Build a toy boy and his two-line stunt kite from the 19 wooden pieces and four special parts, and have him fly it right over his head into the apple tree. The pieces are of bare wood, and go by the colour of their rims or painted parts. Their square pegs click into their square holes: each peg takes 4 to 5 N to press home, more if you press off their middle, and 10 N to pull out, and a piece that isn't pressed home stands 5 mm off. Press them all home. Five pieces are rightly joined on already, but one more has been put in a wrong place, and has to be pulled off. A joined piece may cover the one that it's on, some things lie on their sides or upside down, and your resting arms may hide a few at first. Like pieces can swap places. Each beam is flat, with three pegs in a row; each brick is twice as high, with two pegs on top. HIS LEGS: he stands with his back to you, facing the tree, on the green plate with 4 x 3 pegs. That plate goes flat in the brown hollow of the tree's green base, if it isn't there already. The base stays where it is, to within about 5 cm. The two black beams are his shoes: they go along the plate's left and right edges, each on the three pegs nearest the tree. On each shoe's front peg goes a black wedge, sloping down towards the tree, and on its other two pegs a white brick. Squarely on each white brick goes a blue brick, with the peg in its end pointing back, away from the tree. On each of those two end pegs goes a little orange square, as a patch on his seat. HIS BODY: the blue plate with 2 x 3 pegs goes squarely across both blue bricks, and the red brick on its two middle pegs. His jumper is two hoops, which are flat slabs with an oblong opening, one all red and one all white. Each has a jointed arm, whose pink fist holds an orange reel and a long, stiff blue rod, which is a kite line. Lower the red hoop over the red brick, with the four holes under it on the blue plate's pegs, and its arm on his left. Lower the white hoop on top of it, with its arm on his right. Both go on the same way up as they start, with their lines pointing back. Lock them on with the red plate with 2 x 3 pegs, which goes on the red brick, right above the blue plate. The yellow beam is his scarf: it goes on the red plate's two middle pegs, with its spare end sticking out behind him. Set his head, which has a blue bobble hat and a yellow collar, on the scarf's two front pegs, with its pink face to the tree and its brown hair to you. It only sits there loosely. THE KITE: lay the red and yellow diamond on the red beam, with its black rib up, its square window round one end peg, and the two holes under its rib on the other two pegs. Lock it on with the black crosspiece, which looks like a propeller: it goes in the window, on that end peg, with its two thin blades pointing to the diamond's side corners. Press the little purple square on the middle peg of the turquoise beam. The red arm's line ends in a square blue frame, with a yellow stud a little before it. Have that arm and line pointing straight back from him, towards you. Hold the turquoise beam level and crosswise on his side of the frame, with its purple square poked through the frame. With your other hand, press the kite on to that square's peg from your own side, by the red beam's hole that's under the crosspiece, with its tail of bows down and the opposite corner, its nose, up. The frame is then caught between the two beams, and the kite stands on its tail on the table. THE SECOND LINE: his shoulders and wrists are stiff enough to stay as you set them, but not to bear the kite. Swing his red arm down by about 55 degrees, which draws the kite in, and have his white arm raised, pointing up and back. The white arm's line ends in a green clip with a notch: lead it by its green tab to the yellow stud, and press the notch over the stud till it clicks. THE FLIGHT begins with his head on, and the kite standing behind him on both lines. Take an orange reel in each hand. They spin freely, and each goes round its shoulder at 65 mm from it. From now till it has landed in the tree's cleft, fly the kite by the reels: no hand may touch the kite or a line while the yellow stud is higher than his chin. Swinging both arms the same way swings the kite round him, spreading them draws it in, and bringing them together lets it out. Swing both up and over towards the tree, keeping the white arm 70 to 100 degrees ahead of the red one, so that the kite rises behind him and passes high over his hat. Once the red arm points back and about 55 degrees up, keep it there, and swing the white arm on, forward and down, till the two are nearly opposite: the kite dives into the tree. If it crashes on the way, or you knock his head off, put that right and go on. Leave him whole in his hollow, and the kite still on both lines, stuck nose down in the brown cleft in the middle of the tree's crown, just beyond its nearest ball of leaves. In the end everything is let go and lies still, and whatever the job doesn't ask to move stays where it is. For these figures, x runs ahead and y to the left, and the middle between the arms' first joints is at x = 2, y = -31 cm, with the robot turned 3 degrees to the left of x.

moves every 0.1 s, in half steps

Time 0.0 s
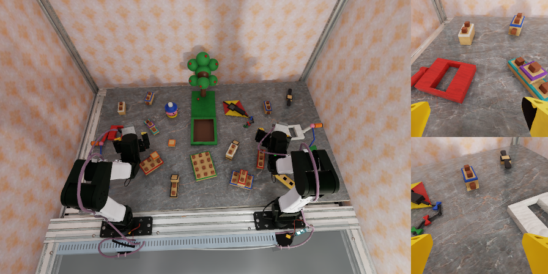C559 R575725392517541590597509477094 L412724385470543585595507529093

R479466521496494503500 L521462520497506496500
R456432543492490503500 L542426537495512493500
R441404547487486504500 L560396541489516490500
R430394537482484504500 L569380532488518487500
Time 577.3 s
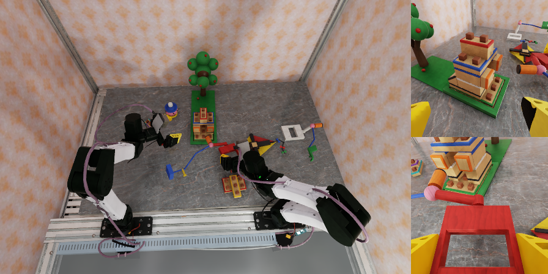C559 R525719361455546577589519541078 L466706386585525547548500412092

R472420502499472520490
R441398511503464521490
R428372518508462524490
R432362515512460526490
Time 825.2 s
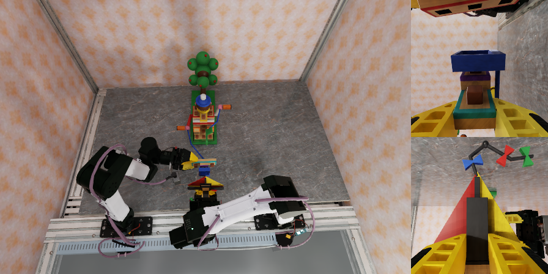C559 R497703313502559581400502500020 L491702343599501487499600502031

hold
L501500498
L500500491
L501500489
L501500489
L503498495
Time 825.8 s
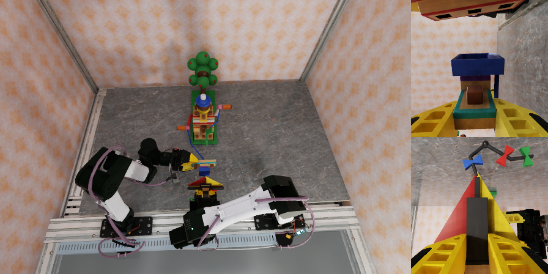C559 R497703313502559581400502500020 L490702342599501487499600501031

hold
hold
hold
hold
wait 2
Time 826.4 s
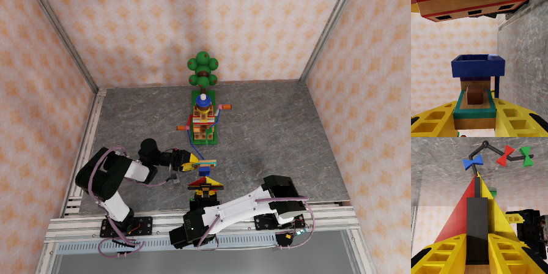C559 R497703313502559581400502500020 L491702341599501487499600502031

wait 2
L499500497
L500500496
L499500493
L499500493
L500500496
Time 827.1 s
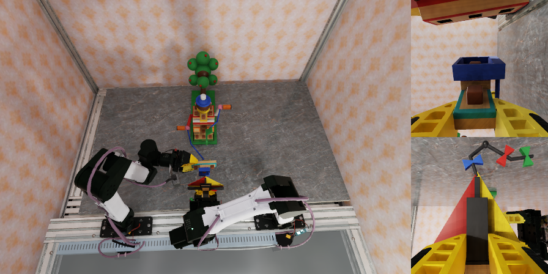C559 R497703313502559581400502500020 L491702340599501487499600502031

hold
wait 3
L500500496
L499500493
L500500491
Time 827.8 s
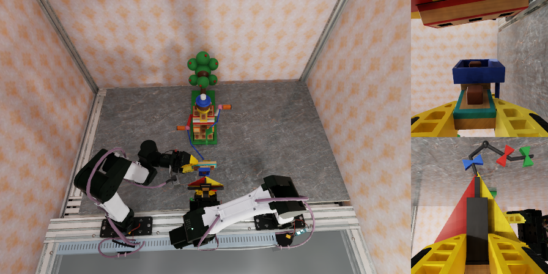C559 R497703313502559581400502500020 L491702339599501487499600502031

L499500493
L501500494
L501502494
L501500494
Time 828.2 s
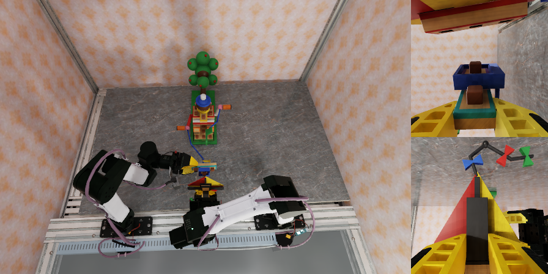C559 R497703313502559581400502500020 L491702338599501486499600502031

L500500496
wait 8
R500506504502500501490
R498512508504498500490
R497518510507498499490
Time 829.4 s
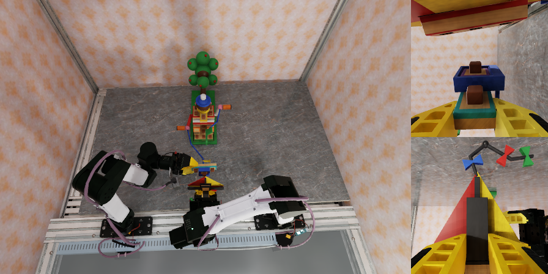C559 R497703313502559581400502500020 L491702337599501487499600502031

R497522514509498500490
R496526516512498499490
R494530517512498499490
R494530517513496500490
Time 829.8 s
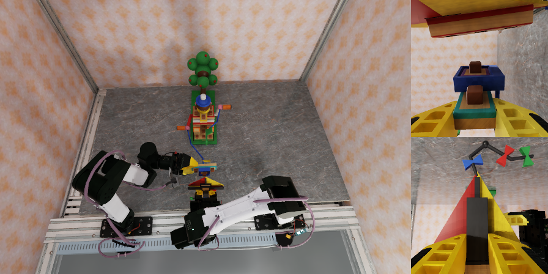C559 R497705314500556583400502499020 L491702338599501487499600502031

R494534517513496500490
R493530514510498498490
R491528513510498498490
R490530515511498496490
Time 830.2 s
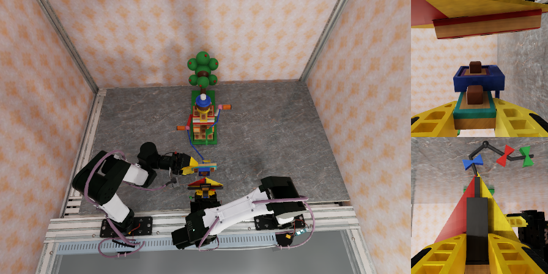C559 R497706315498554584400500498020 L491702338599501487499600502031

R495532515512498495490
R496536516513498493490
R496538518513498493490
R496534518512498495490
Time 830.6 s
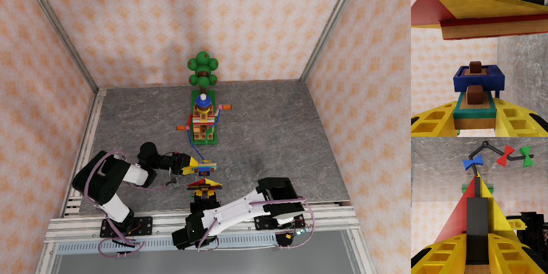C559 R496708315497551586400500497020 L491702338599501487499600502031

R496530516509500496490
R497524514507500495490
R499522515507500495490
R500524513506500492490
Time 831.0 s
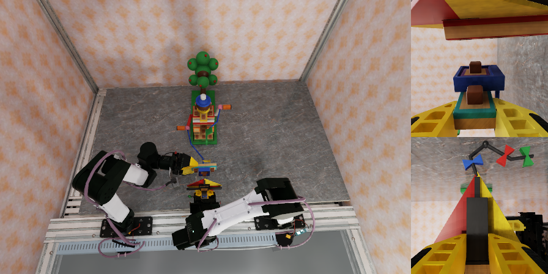C559 R496709315496550587400499496020 L491702338599501487499600502031

R502524514506500492490
R502524514506502492490
R502524514506502492490
R502522514506502492490
R502522514506500492490
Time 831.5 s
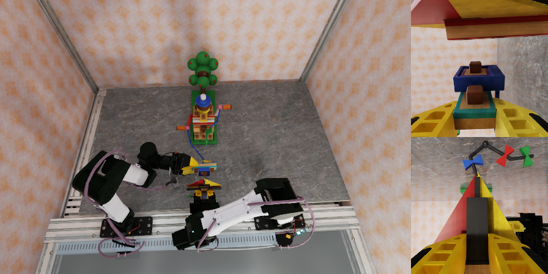C559 R496709315496550587400499496020 L491702338599501487499600502031

R502520514506500492490
R502520514506500492490
R502520514505502494490
R502522514505502494490
R502522514505502494490
R502520514506500492490
R502520514506500492490
R502522514506502492490
R503522513505502494490
R503522513505502494490
R502520514505500494490
R502520514505500494490
R503520513505502494490
R503520513505502494490
R503520513506502492490
R503520513506502492490
R502520514506502492490
R503518513505502494490
R503518513505502494490
R502518514505502494490
R503518513505502494490
R503518513505502494490
R503518513505502494490
R504518520505502494490
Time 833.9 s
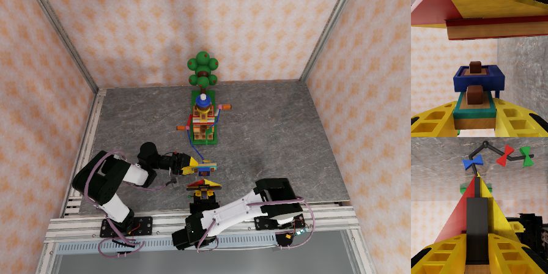C559 R496710316497550587400499496020 L491702338599501487499600502031

R504516533505502494490
R505514536505502494490
R502510528
R497506514
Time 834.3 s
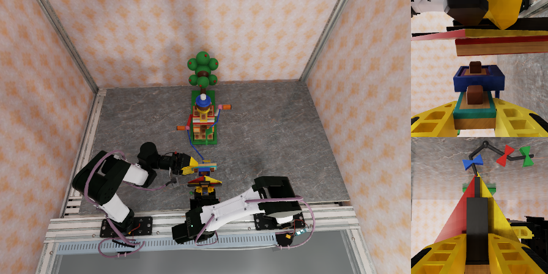C559 R496711319499549587400502498020 L491702338599501487499600502031

R498504508
R498504508
R501504507
R501504507
R501504507
R501504507
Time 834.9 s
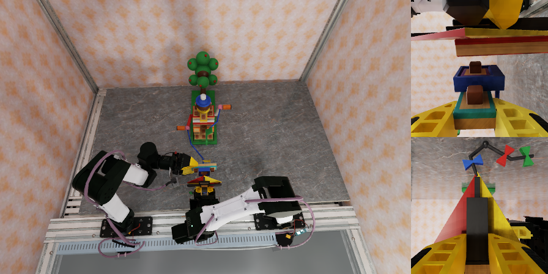C559 R496711319499549587400502498020 L491702338599501487499600502031

R501504507
R501504507
R499502506
R500500504
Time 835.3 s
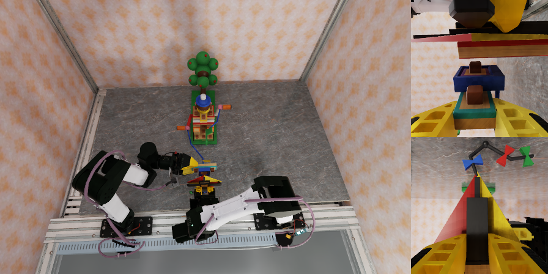C559 R496711320499548588400502497020 L491702338599501487499600502031

hold
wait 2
R500500504
R500500509
R498498508
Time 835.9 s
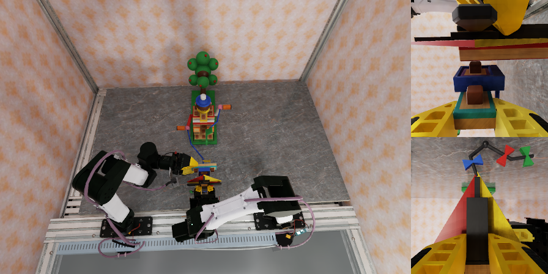C559 R496712321499547588400503498020 L491702338599501487499600502031

R499498506
R499496502
R500496500
R500494500
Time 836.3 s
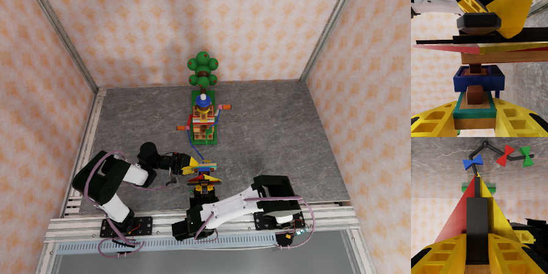C559 R496712321499547588400503498020 L491702338599501487499600502031

R500494500
R500494500
R500496500
R500494500
R500496500
R500496500
R500496500
R500494500
R500494500
R500494500
R500494500
R500494500
R500496500
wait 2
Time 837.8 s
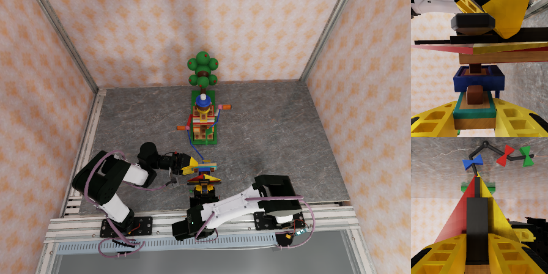C559 R496711321499548588400503497020 L491702338599501487499600502031

hold
hold
R498498499
R497496501
hold
hold
hold
hold
hold
hold
hold
hold
hold
hold
hold
hold
hold
hold
hold
hold
hold
hold
hold
R502502501
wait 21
R501500503
R500500504499498502490
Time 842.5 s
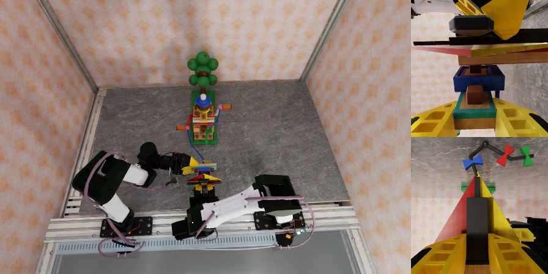C559 R496711322499547588400503497020 L491702338599501487499600502031

R499500506
R496500507
R494500504
R495500502
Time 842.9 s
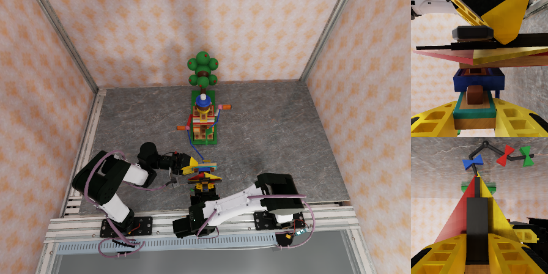C559 R497711323499548588400503497020 L491702338599501487499600502031

R494500499
R494500499
R494500499
R494500499
R494500499
R496500500
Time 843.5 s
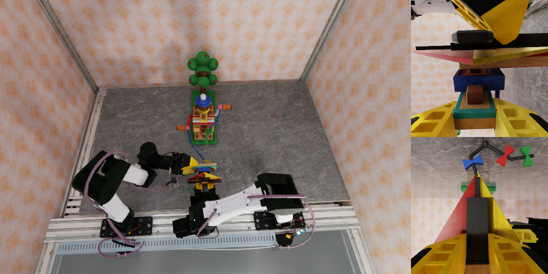C559 R496711323498548588400503497020 L491702338599501487499600502031

R496500498
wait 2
R496500503
R496500507
R497500510
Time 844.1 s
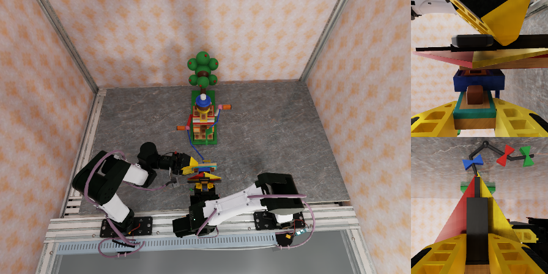C559 R496711323498548588400502497020 L491702338599501487499600502031

R496500512
R498494517504500502490 L496502471498516499490
R500490522506502501490 L494504441496534498490
R504484529512502499490 L488506411496550500490
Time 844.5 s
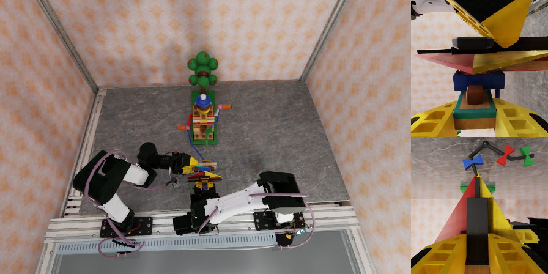C559 R496711324498548588400502496020 L491702338599501487500600502031

R505480534514504498490 L483510386495566502490
R510476543519506498490 L478510373495572502490
R513470549521508497490 L472512359495580502490
R513472549521508497490 L473510361495580502490
